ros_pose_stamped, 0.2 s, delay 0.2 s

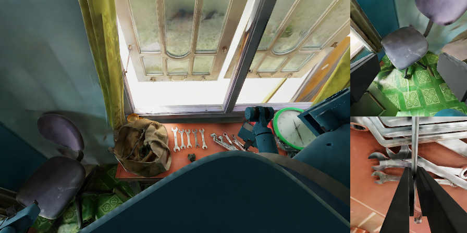R 229 -631 29, 0 -1 -100, 97 25 0, 6. L 531 429 68, 73 3 -68, 3 -100 -2, 72. Base. Head -33 50. Camera 53 -34 874, 54 -34 -77, -54 -84 0
right_pose: {position: {x: 0.2293, y: -0.6313, z: 0.0291}, orientation: {x: 0.614, y: 0.789, z: -0.003, w: 0.000}}
right_gripper: {position: 0.0059}
left_pose: {position: {x: 0.5310, y: 0.4295, z: 0.0675}, orientation: {x: -0.917, y: -0.009, z: -0.399, w: 0.015}}
left_gripper: {position: 0.0720}
base: {forward: 0.0000, left: 0.0000, turn_left: 0.000}
head: {pan: -0.574, tilt: 0.871}

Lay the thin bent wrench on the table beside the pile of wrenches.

right_pose: {position: {x: 0.2275, y: -0.6306, z: 0.0335}, orientation: {x: 0.615, y: 0.788, z: -0.003, w: -0.001}}
right_gripper: {position: 0.0000}
left_pose: {position: {x: 0.5310, y: 0.4294, z: 0.0675}, orientation: {x: -0.917, y: -0.009, z: -0.399, w: 0.015}}
